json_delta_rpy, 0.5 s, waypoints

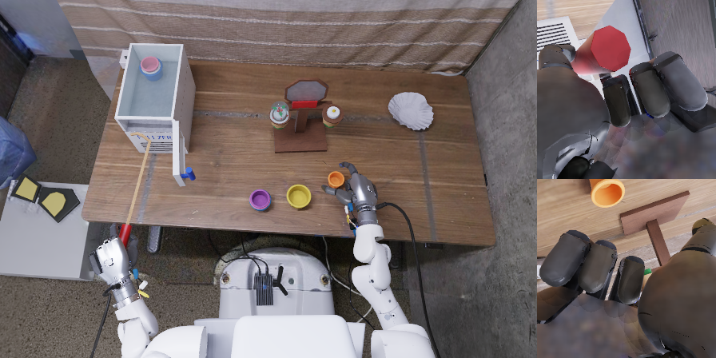R 483 -169 158, 46 54 -71, -77 64 0, 82, tips -61 -118 234, -63 -214 234, -22 -142 136, 2 -144 130, 17 -149 127. L 290 468 182, 62 23 -75, 41 72 56, 28, tips -72 151 214, -71 189 216, -40 149 120, -16 154 117, 1 158 112. Camera 50 49 1221, 38 0 -93, 2 -100 1

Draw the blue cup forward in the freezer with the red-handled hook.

{"right": {"position": {"x": 0.0, "y": -0.1, "z": -0.2}, "grip": 0.89, "thumb": {"thumb_x": 0.2, "thumb_y": -0.8, "thumb_z": 0.1}, "index": {"index_x": 0.4, "index_y": 0.8, "index_z": 0.1}, "middle": {"middle_x": 0.0, "middle_y": 0.1, "middle_z": 0.1}, "little": {"little_x": 0.0, "little_y": 0.1, "little_z": 0.1}}, "left": {"position": {"x": -2.7, "y": -2.1, "z": 15.4}, "rotation": {"roll": 5.0, "pitch": 0.6, "yaw": -4.2}, "grip": 0.15, "thumb": {"thumb_x": -0.1, "thumb_y": -0.2, "thumb_z": 0.1}, "index": {"index_x": -0.2, "index_y": 0.5, "index_z": 0.1}, "little": {"little_x": 0.0, "little_y": 0.1, "little_z": -0.1}}}
